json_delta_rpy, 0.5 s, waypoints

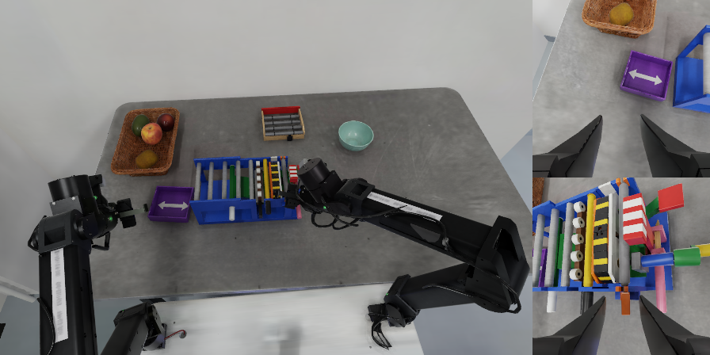R 279 -72 151, 51 36 -78, -2 -90 -43, 33. L 233 349 226, 58 8 -81, 16 -99 2, 35. Camera -134 23 865, 57 -4 -82, -8 -100 -1

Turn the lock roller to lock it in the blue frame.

{"right": {"position": {"x": 1.1, "y": 1.2, "z": -2.7}, "rotation": {"roll": 0.0, "pitch": 0.0, "yaw": 0.5}, "grip": 0.00}, "left": {"position": {"x": -0.3, "y": 0.1, "z": -0.1}, "grip": 0.39}}
